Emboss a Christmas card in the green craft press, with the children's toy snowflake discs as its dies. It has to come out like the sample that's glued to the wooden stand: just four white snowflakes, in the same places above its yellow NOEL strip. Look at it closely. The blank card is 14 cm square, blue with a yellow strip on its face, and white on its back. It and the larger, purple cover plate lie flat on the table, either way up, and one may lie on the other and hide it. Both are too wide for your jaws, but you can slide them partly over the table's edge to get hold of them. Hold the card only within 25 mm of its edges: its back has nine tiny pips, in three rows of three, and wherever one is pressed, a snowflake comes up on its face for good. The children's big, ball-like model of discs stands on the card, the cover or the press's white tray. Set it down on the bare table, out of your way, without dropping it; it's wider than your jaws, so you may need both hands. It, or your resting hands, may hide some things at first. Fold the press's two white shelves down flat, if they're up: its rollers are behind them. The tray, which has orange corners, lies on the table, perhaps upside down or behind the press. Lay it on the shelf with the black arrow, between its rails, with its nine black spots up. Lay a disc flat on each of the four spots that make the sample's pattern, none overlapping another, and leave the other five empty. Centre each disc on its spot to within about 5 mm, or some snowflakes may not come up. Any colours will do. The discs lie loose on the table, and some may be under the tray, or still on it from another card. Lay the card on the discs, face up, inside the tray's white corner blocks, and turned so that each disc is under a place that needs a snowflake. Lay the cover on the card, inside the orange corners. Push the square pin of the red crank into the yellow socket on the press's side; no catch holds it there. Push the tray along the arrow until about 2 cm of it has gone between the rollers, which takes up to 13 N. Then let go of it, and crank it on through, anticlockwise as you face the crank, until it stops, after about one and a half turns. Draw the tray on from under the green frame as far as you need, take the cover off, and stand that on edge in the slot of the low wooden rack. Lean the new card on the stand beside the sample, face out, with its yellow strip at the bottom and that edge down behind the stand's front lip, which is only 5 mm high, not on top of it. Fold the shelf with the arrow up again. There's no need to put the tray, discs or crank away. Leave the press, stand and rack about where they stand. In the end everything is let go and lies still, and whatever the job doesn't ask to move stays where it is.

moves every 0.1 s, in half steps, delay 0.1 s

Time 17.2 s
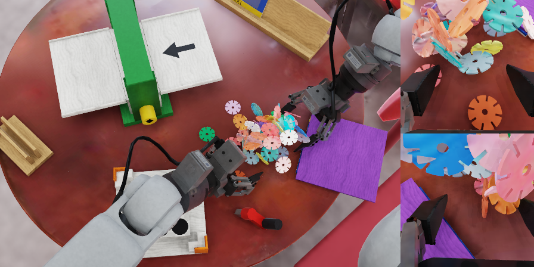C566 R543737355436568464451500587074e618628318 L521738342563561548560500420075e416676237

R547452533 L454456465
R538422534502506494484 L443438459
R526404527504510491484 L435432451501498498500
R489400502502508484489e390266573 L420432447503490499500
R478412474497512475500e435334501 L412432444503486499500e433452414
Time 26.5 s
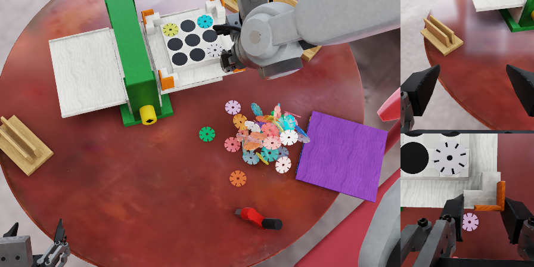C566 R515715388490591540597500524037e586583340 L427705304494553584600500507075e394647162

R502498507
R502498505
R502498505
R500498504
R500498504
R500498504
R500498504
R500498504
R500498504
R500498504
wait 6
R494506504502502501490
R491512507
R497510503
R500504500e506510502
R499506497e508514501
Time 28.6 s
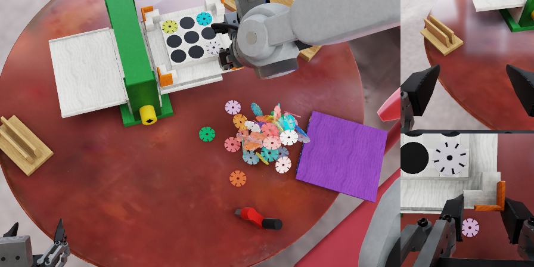C566 R514716389490590542597500523037e584584341 L427705304494553584600500507074e394647162

R501512496
R501514498
R500512500
R500508500e506512502
Re508512501
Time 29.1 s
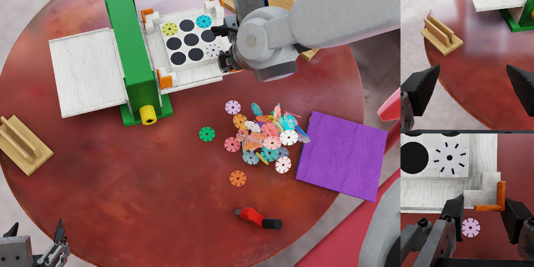C566 R514718389490591541597500523037e585586341 L427705304494553584600500507074e394647162

hold
hold
hold
R500502500500500500518
R500502500500500500518
R500504500500500500516
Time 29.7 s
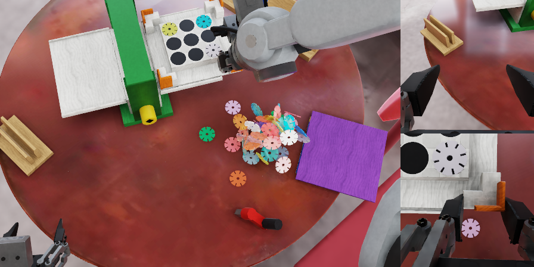C566 R514718389490590542597500523043e585587341 L427705304494553584600500507074e394647162

R503504497500500500505
R503504497
R502506494
R502506494
R504486484
R508464475
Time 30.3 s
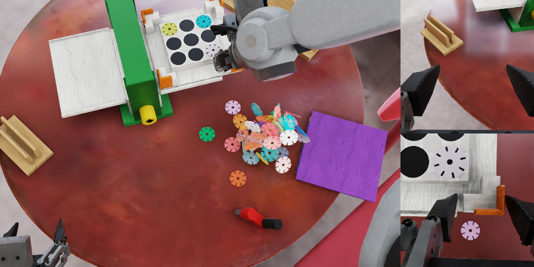C566 R514716390490590542597499523054e587586340 L427705304494553584600500507074e394647162

R506454468
R506454468497496501500e552504471
R492458486494478498490e544502474
R481462505491462495490
R480464524491458495493
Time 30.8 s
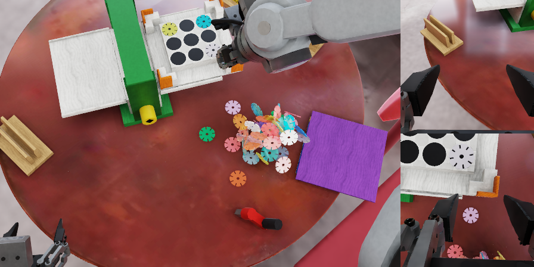C566 R512704385486592537592499539046e594584335 L427705304494553584600500507074e394647162

R482472529491458495500
R484488530492458493500
R481500531492458493500e447464516
R482522529492458493500e429466524
R490538531493458491500
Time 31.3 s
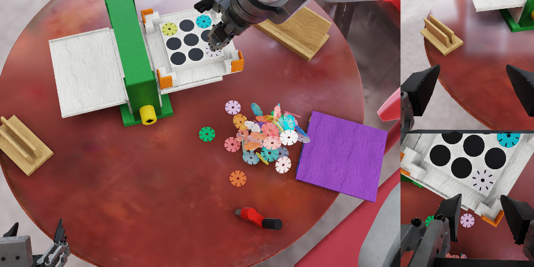C566 R506701391478594524571499571044e588579336 L427705304494553584600500507074e394647162

R495546524491462490500
R491540524492466493500e414490529
R496524516495482496500e438486515
R512512509
R509508499
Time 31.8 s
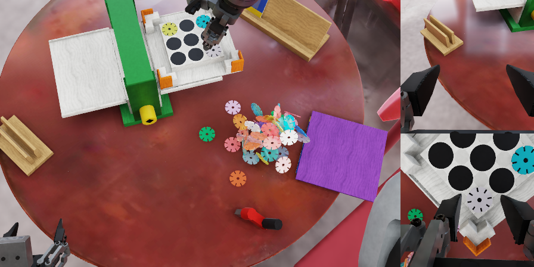C566 R503708397477597513548499588044e572576342 L427705304494553584600500507074e394647162

R504506495
R504506495
R504506495
R504506495
R504506495
R503504497
R503502497
hold
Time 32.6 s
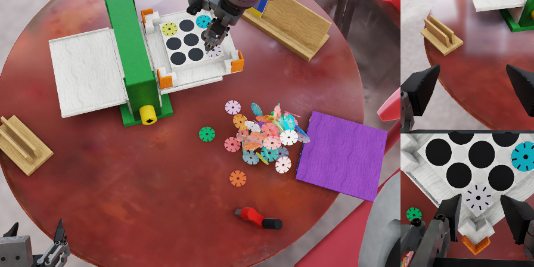C566 R503708396478597513548500588044e572576342 L427705304494553584600500507074e394647162

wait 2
R501516496
R501532496
R501532496e467496507
R500520500e460486504
R503512503
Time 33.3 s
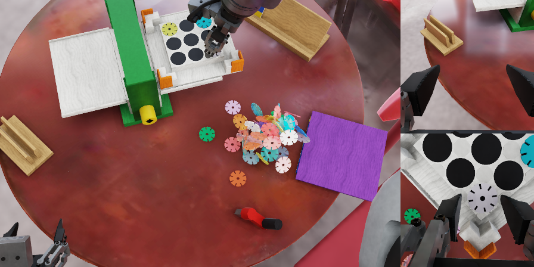C566 R503713395477597512548500588044e569577343 L427705304494553584600500507074e394647162

R506512502
R502506501
R501506498e486494499
R501506498500500500484e486494499
R505506498500500500484
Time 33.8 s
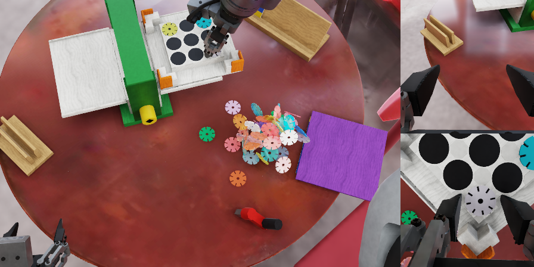C566 R503714396477597513548500588042e565575343 L427705304494553584600500507074e394647162

R508506497500500500489
R508506497
R506506496
R506504496
R501494496499500497507
R496482494
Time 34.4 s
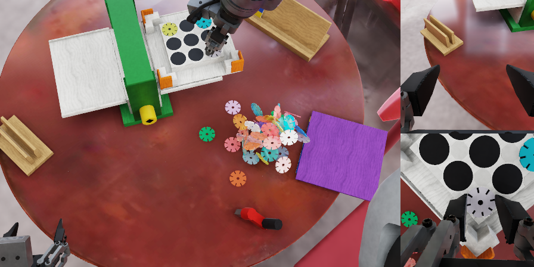C566 R503714396477597513548500588032e564575343 L427705304494553584600500507074e394647162

R473484492
R457494490e453484499
R458502488e446486500
R469506490
R486514497
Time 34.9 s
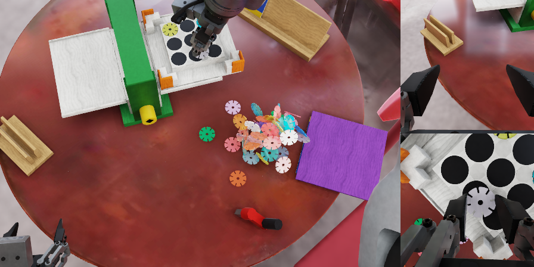C566 R496712394478597512548500588032e557572343 L427705304494553584600500507074e394647162

R494516500
R499510504e482500502
R497502503e484494498
hold
hold
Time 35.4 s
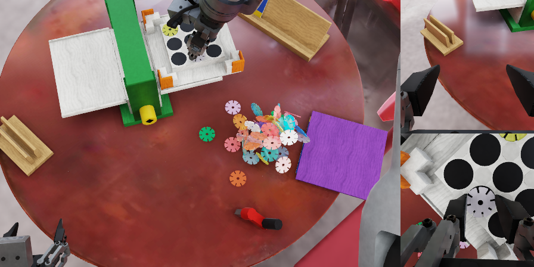C566 R494714393478597513548500588032e553572343 L427705304494553584600500507074e394647162

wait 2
R497500501
R495500502
R495500502
hold
R500500500500500500514
R500500500500500500509
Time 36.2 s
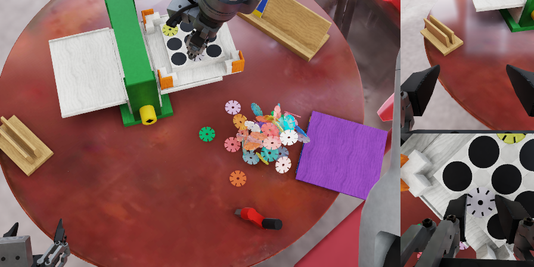C566 R494714394478597513548499588034e553572343 L427705304494553584600500507074e394647162

R500500500500500500505
hold
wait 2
R494478504
R489456511
R460464549502498501500e454494497
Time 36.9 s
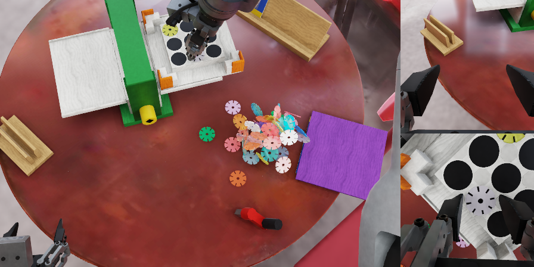C566 R494712394478597512548500588041e552572343 L427705304494553584600500507074e394647162

R439486579502496501500e423524511
R445496581503496499500
R455496571504496500500
R473496541
R491498518
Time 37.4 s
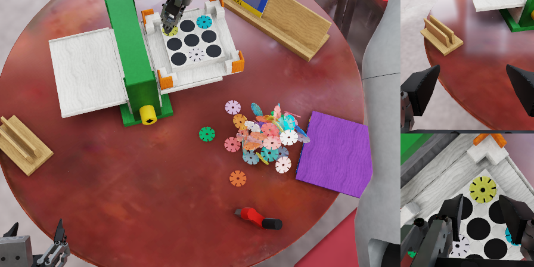C566 R482709408477597512545500589041e540576345 L427705304494553584600500507074e394647162

R500498504
hold
hold
R498516499
R499532497
R499532497
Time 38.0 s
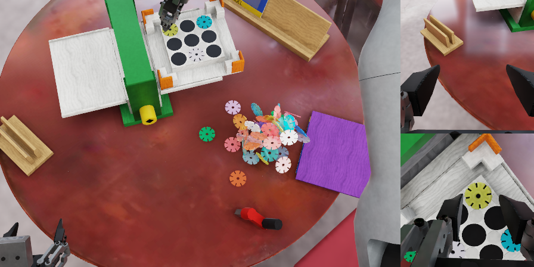C566 R481711409478597512545499589041e538577345 L427705304494553584600500507074e394647162

R498520499
R497510503e475502497
R497508503e474498494
R506506502
R506506500
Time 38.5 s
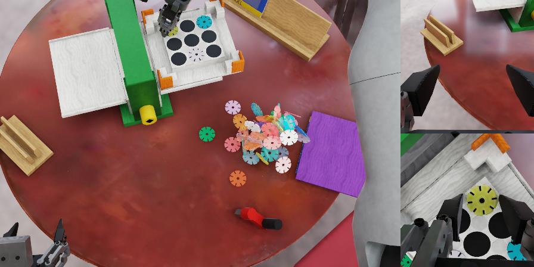C566 R480714409477597512545499589041e535579345 L427705304494553584600500507074e394647162

R507506498498502499487
R507506498498502499487
R506506500501500498491
R504506500
R505506498
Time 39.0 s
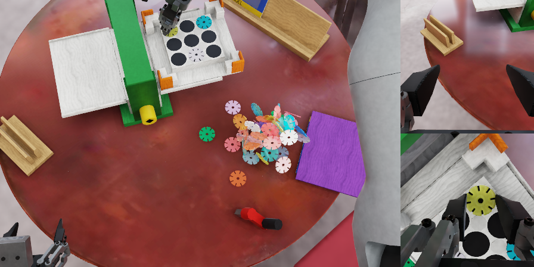C566 R480714409477597512545500589033e535579345 L427705304494553584600500507074e394647162

R505506498
R511496500498500499506
R516484502
R534486507
R542492512e510488495
R541502510e507492498
R535504509
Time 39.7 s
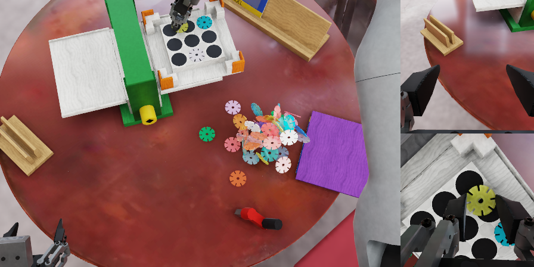C566 R487712411477597511545500589033e537578345 L427705304494553584600500507074e394647162

R518510503
R510514502
R503512499
R502504501
hold
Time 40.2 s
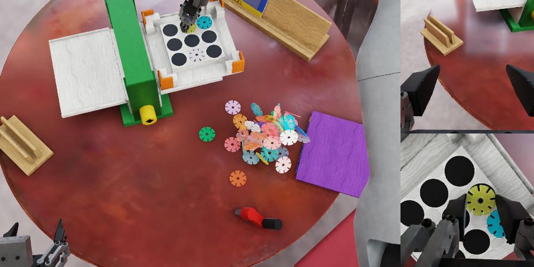C566 R490714411477597511545500589033e538578345 L427705304494553584600500507074e394647162

hold
R499502504
R496502505
R497502503
hold
R500502500503500499514
R500502500503500499508
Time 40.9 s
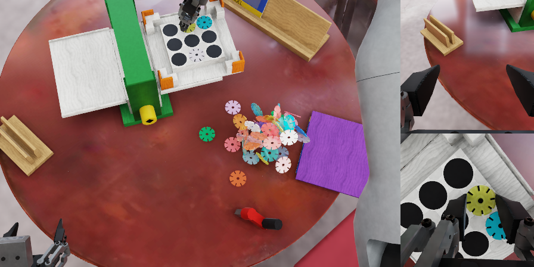C566 R490714412477597512545499589036e538578346 L427705304494553584600500507074e394647162

hold
R500502494
R500502494
R500502496
R501478492498500499507
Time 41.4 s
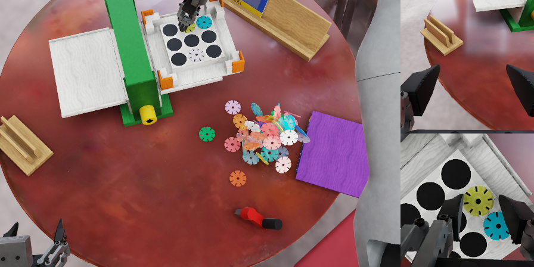C566 R490714412477597513545499589041e538577345 L427705304494553584600500507074e394647162

R502454488498498499507
R508460458501490498505
R516482420499484497500
R523502387498480495500
R525502381498478495500
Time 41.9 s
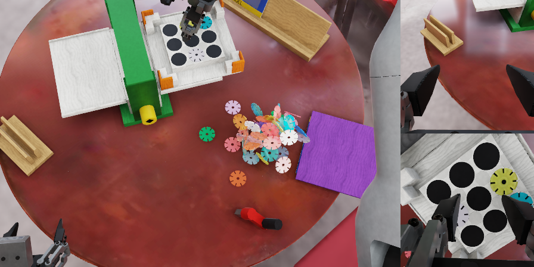C566 R492708400478597510538499593047e541569341 L427705304494553584600500507074e394647162

R525506375496476494500
R526510379498478495500
R522538388498480495500e523492496
R520564398498480495500e516518515
R512586419496486499500
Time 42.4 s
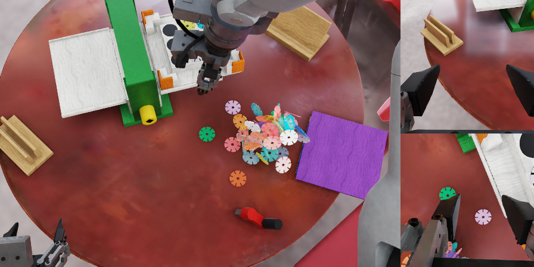C566 R498714371482598505518498598047e545562337 L427705304494553584600500507074e394647162

R509598439498490499500
R510584459499492497500
R506566468499494497500
R499532491e502530516
R497510501e512512507
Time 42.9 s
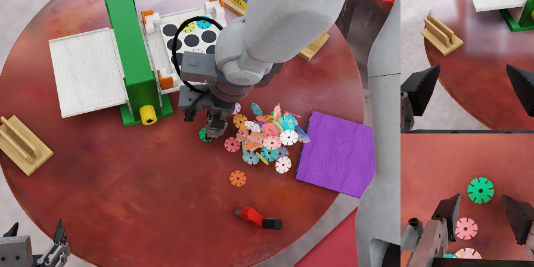C566 R501734358484599502510500599047e541573343 L427705304494553584600500507074e394647162

R495498509
R496498509
R498498510
R498498510
R498498510
R497498507
R499500504
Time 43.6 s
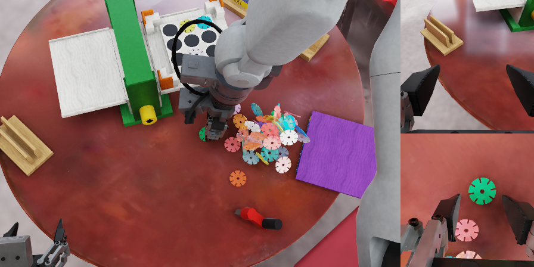C566 R501734358483599502510500599047e543575344 L427705304494553584600500507074e394647162

hold
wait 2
R497518501
R495534502
R497532501
R497522501
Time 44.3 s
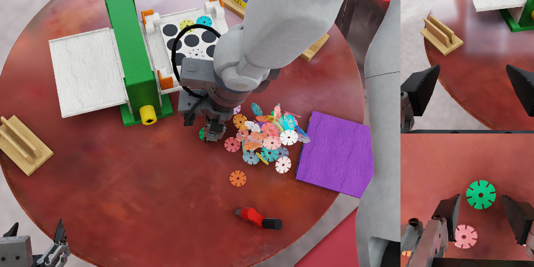C566 R501738359483599502510499599047e542578346 L427705304494553584600500507074e394647162

R497514501
R498510499
R500506500
R500500500
R500500500
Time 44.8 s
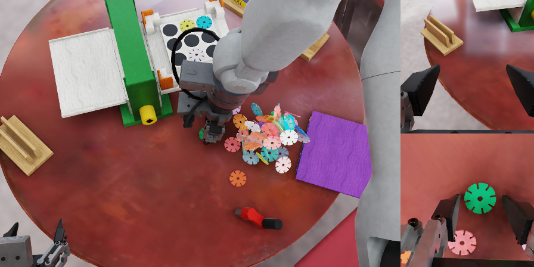C566 R500740359483599503510499599048e541580347 L427705304494553584600500507074e394647162

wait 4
R499502497
R500504496
R500504496
R501504496
R501504496499500502481
R501504496499500502481
R503504497500502500486
R507504498501502498495
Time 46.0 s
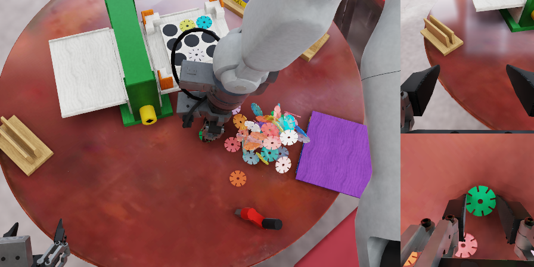C566 R499740359482598502510500600033e541580347 L427705304494553584600500507074e394647162

R507504498
R507504498
R507504498
R506490500499500497506
R506476500
R501468498
